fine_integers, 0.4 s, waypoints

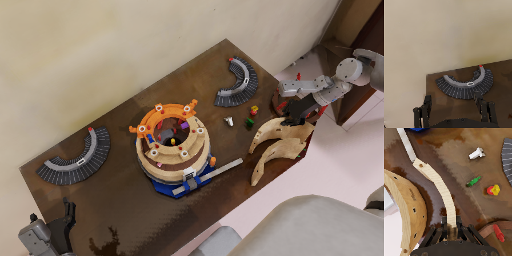R 284 -473 128, 28 41 -87, 82 -58 -1, 13. L 469 216 214, 96 -15 -25, -16 -99 -1, 72. Camera 130 48 901, 37 -31 -88, -65 -76 0
28363,-47258,12806,-25084,-12948,-6571,1278,46912,21650,21431,24117,-2013,18640,7196

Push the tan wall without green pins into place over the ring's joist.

28798,-47163,14061,-25008,-13103,-6762,0,46909,21682,21386,24141,-2016,18615,7240
